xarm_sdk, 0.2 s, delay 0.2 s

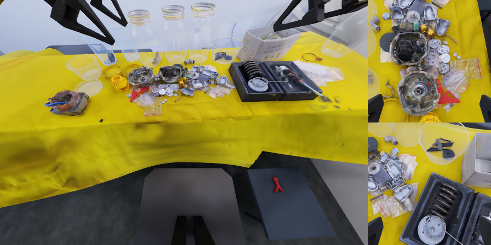R 532 -226 194, 59 30 -75, 45 -89 0, 99. L 536 190 181, 1 -58 -81, -100 0 -1, 99. Base. Camera 215 26 281, 50 0 -87, 0 -100 -1
right.set_servo_cartesian([531.8, -226.1, 193.9, 180.0, -41.5, 27.0])
right.set_gripper_position(843)
left.set_servo_cartesian([535.6, 190.0, 181.2, -179.5, -35.7, -90.3])
left.set_gripper_position(845)
base.move(0.0, 0.0, 0.0)

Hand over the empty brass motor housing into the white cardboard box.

right.set_servo_cartesian([531.8, -226.0, 194.0, 179.9, -41.5, 27.0])
left.set_servo_cartesian([535.5, 189.8, 181.2, -179.5, -35.7, -90.4])
base.move(18.9, 1.4, 0.0)
